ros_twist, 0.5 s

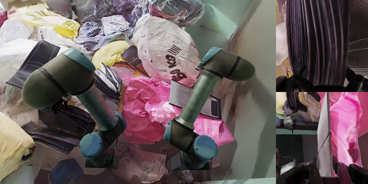R 488 -368 83, -69 59 -42, 32 -26 -91, 37. L 273 588 134, -42 21 -89, -80 38 46, 87. Camera -159 32 1140, 50 2 -87, 2 -100 -1

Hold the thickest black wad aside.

right_twist: {linear: {x: -0.006, y: 0.005, z: 0.002}, angular: {x: 0.02, y: 0.03, z: 0.00}}
right_gripper: {position: 0.037}
left_twist: {linear: {x: -0.003, y: 0.002, z: -0.006}, angular: {x: 0.00, y: 0.00, z: 0.00}}
left_gripper: {position: 0.087}
